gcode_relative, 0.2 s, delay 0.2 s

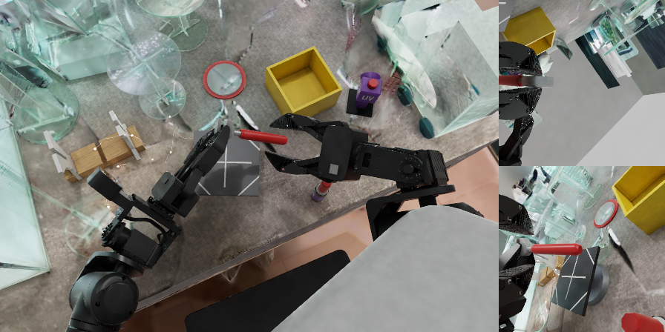R 386 -77 200, 64 54 -55, -77 49 -40, 41. L 438 -2 195, 51 -85 14, -56 -21 80, 14. Camera 171 56 836, 28 -12 -95, -38 -92 0

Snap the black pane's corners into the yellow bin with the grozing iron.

T1 G91 G1 X5.2 Y4.1 Z-5.4 A0.0 B0.0 C0.0 S39.9
T2 G91 G1 X0.0 Y0.0 Z0.0 A0.0 B0.0 C0.0 S0.0
